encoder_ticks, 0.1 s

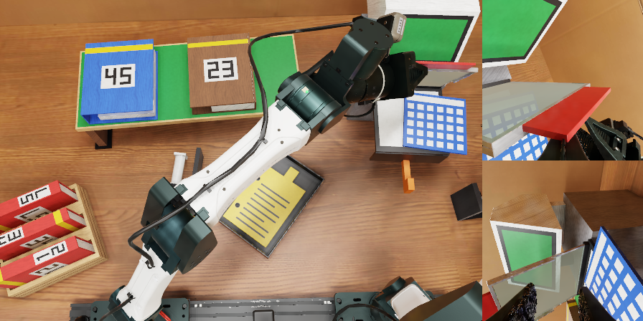R joints -53 70 44 -4 -58 63, 303 -422 260, 96 13 -26, -26 -5 -96, 30. L joints -49 126 125 -21 20 -52, 370 -270 336, 31 -89 -34, -38 -45 81, 0. Camera 16 22 931, 34 1 -94, -3 -100 -2
1445,2848,2546,2007,1389,2766,30,1486,3480,3468,1812,2279,1457,0

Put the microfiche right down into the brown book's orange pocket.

1359,2950,2443,2249,1274,2853,34,1486,3480,3468,1812,2279,1457,0
